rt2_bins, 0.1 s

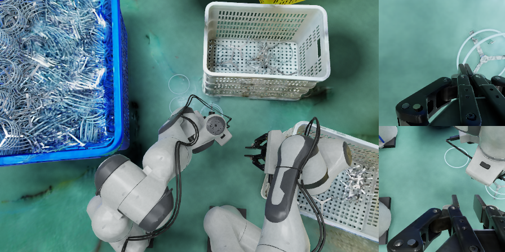R 290 -243 314, 6 64 -76, 100 -8 1, 27. L 437 -104 64, 21 2 -98, 98 0 21, 3. Camera 162 -52 1317, 21 4 -98, 7 -100 -2

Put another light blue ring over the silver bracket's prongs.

0 128 128 128 128 128 128 179 131 128 128 128 128 128 255
